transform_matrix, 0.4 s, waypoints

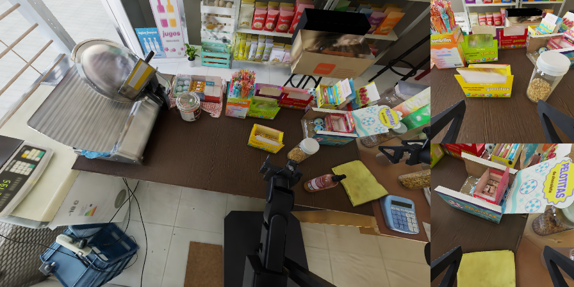R 417 -324 213, 70 12 -71, 24 -97 7, 99. L 352 134 185, 89 -30 -34, -31 -95 1, 89. Camera 154 397 755, 43 -1 -90, 1 -100 2
right matrix: 0.679 0.237 0.695 0.417 0.217 -0.969 0.119 -0.324 0.702 0.070 -0.709 0.213; gripper: 0.099
left matrix: 0.321 -0.313 0.894 0.352 -0.097 -0.950 -0.298 0.134 0.942 0.009 -0.335 0.185; gripper: 0.089

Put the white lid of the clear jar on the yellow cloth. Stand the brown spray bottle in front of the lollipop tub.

right matrix: 0.816 0.403 0.414 0.418 0.406 -0.910 0.085 -0.415 0.411 0.099 -0.906 0.230; gripper: 0.100
left matrix: 0.290 -0.542 0.789 0.266 -0.182 -0.841 -0.510 0.059 0.939 0.005 -0.343 0.174; gripper: 0.090
